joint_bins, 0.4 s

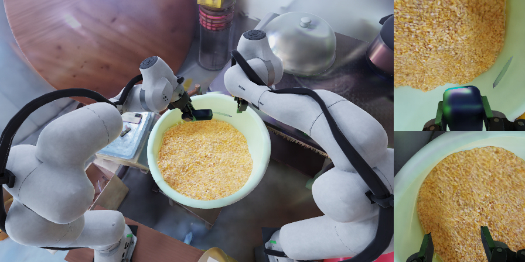R joints 7 0 18 -106 0 106 110, 510 -144 767, 0 0 -100, -99 -11 0, 62. L joints 5 -4 -32 -121 -28 129 -106, 488 51 715, 5 -40 -92, 100 10 1, 46. Camera -92 -3 1528, 52 3 -85, 4 -100 -1

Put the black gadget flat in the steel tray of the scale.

123 122 122 133 130 117 117 254 135 112 143 110 114 118 165 17
